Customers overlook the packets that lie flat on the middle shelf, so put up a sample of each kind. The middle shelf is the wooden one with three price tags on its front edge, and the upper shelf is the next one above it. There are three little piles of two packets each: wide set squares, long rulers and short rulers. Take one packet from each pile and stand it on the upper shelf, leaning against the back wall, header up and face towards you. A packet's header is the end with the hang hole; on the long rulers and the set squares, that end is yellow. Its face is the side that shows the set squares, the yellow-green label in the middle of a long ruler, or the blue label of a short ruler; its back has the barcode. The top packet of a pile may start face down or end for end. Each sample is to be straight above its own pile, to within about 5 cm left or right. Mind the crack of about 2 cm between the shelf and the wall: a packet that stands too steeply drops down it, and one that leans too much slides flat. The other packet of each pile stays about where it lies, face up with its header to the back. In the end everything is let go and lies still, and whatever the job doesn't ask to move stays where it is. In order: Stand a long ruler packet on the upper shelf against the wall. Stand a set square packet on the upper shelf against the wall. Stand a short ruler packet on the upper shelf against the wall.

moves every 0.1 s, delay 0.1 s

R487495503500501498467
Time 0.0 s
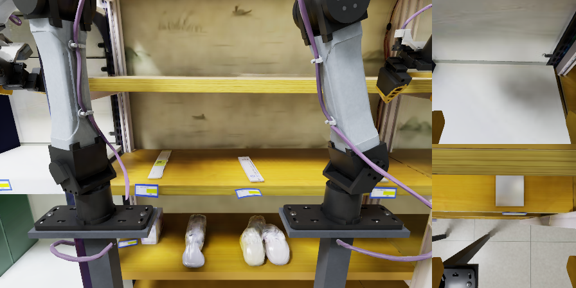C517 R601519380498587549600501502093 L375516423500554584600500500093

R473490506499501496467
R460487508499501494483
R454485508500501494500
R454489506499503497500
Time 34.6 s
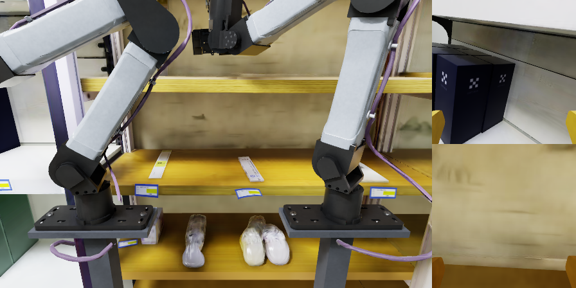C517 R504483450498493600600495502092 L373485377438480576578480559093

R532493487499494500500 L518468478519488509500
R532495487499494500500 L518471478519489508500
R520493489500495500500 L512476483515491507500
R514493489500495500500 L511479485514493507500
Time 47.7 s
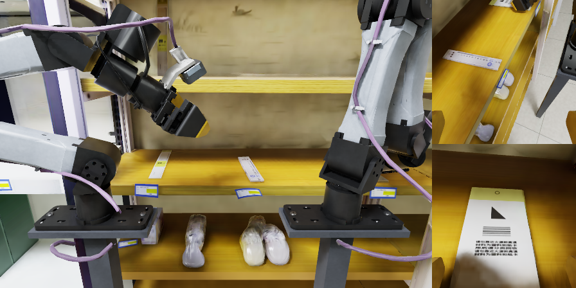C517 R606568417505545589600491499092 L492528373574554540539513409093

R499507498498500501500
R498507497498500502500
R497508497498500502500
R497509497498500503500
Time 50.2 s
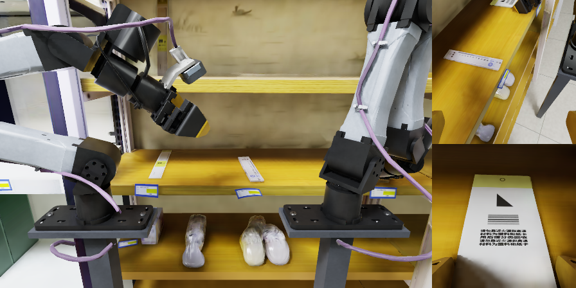C517 R604573416503547588600495500075 L491528374574554540540513409093

R499503499499500501493
R499503499499500501495
R499503498499500501495
R499503498499500501506
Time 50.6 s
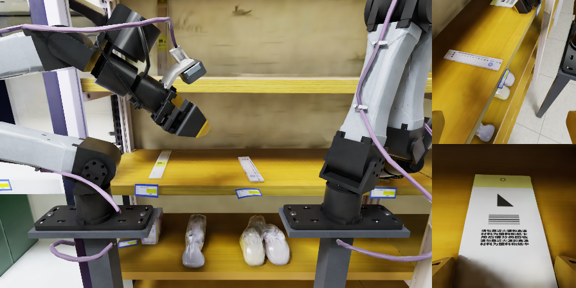C517 R604573416503547588600495500074 L491528374574554540540513409093

R499503498
R499503499
R499503498
R499503499
R499503499
R499503499
R498503498
R499503498
R499503499
R499503499
R499503499
R499503499
R499503499
R499503498
R498503498
R498503498
R498503498
R498503498
R499503498
R498503498
R498503498
R499494498501501501500
R499485498504501501500
R499477497507500501500
R499468498509500500500
R504468497511507500500
R508472496511515502500
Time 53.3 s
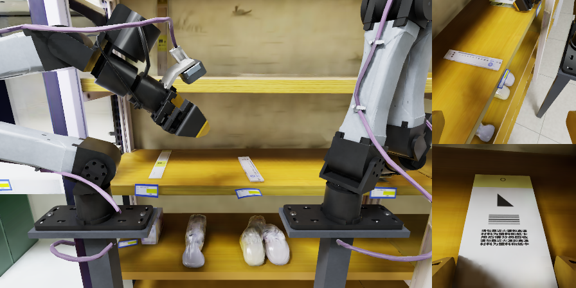C517 R606569416505545589600493499074 L492528374574554540540513409093

R507479497509513502500
R510480500508510499500
R511479502508506497500
R507482502506504497500
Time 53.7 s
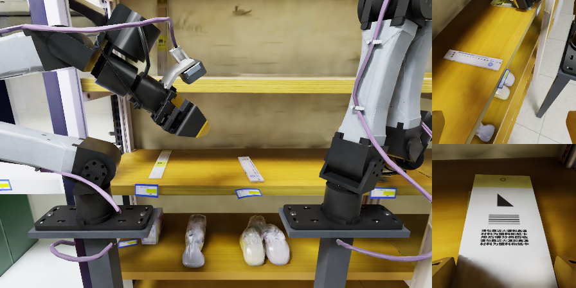C517 R606567415512541590599497488074 L492528374574554540540513409093

R504485501505502498500
R502487501505502498500
R503486500505501498500
R502487500505501498500
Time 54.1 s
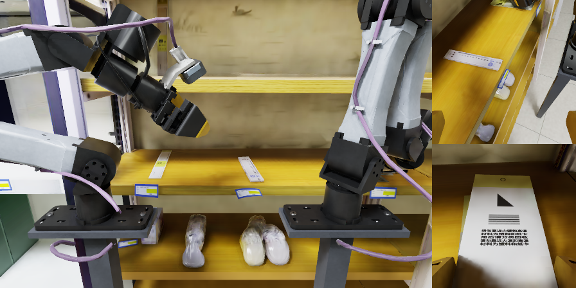C517 R607566415514540590599497487074 L492528374574554540540513409093

R502487500504501498500
R501487501504501498500
R501488501504501498500
R502487501504501498500
R502487500504501498500
R502487500504501498500
R502487500504501498500
R501487501504501498500
R501487501504501498500
R501489501504501498500
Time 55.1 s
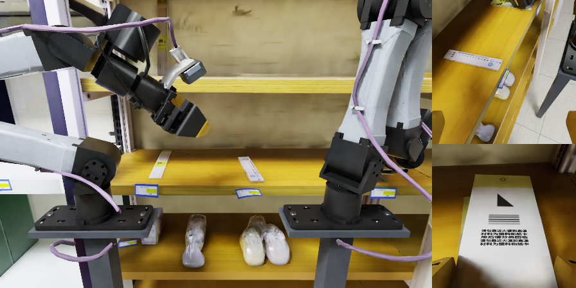C517 R607565415514540591599496486074 L492528374574554540540513409093

R501490500504501498500
R502490500503501498500
R501491500503500498500
R501491501503500498500
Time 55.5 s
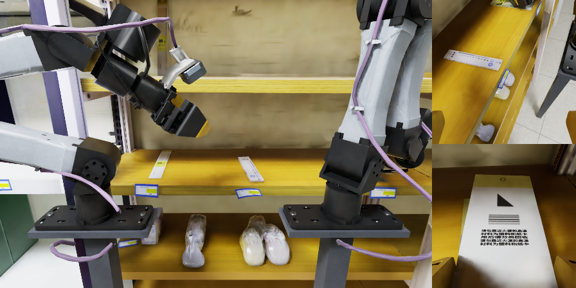C517 R607565415515539591599496486074 L492528374574554540540513409093

R501491501503500498500
R501491501503500498500
R501491501503500498500
R505488491502500496500 L502488496502504499500
R508485482501499495500 L505477492505509498500
R509486471500499493500 L510463493509512496500
R504492467497497494500 L514451495512514495500
R497498470496495496500 L515451496512514494500
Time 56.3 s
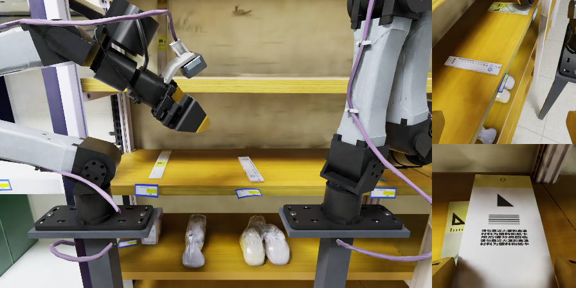C517 R612560410521536591598489481074 L492525373576553539537516408093

R493498472496495497500 L519450503514514494500
R492497473496495496500 L522450509516513493500
R494495471497496495500 L525447513517513493500
R494495481498495497500 L521455506514513493500
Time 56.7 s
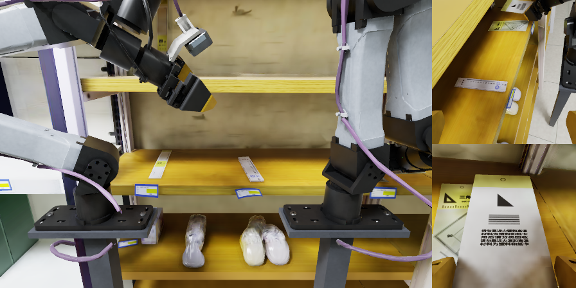C517 R614558398527539588596480479074 L497513376580547538529526408093

R492494481498495497500 L521455509515513492500
R490492480498496495500 L522454513517513491500
R492489473498499493500 L524451521518512491500
R491491482500497495500 L521457514516512492500
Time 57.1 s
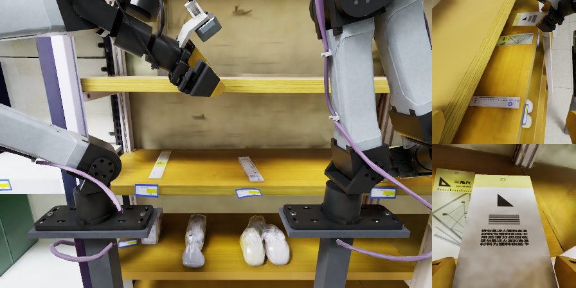C517 R615557390532542585593472479074 L502506382583542538524535409093

R489490483500497496500 L520456515517513491500
R488487482500498495500 L519455518518513490500
R489482477499500492500 L520451527520513490500
R489484485501499494500 L517457517517512491500
